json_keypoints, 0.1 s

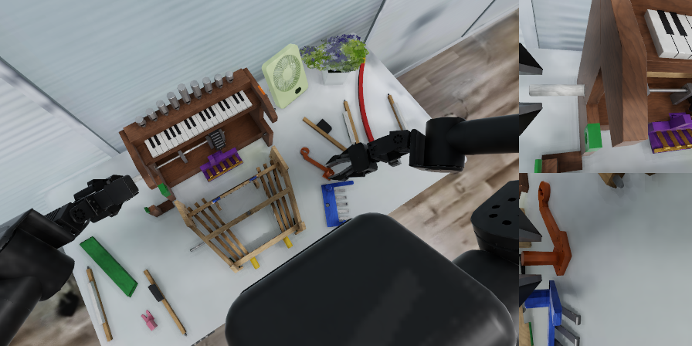R 275 -298 43, 25 66 -71, -93 36 0, 33. L 510 230 145, 44 -38 -81, -88 0 -47, 28. Camera 163 28 848, 26 -16 -95, -52 -85 0
{"right": {"points": [244.5, -377.6, 127.9, 299.5, -307.7, 43.2, 250.3, -288.6, 43.4]}, "left": {"points": [457.6, 276.2, 242.3, 488.9, 230.4, 133.2, 531.3, 230.4, 156.0]}}

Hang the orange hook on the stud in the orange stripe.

{"right": {"points": [245.0, -374.8, 121.4, 299.8, -305.3, 36.3, 251.5, -286.4, 36.5]}, "left": {"points": [457.6, 276.2, 242.3, 488.6, 230.5, 133.0, 531.6, 230.4, 156.1]}}
